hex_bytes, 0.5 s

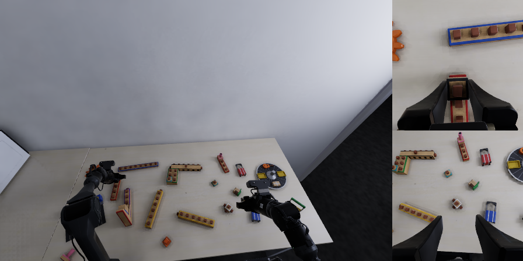R 239 702 271, -16 85 50, 99 11 11, 47. L -459 921 473, -3 92 38, 99 -1 11, 31. Camera 971, 2 72 69, 100 -2 0

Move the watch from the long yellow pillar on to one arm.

8008008008008008008267E1810868800800800D0A
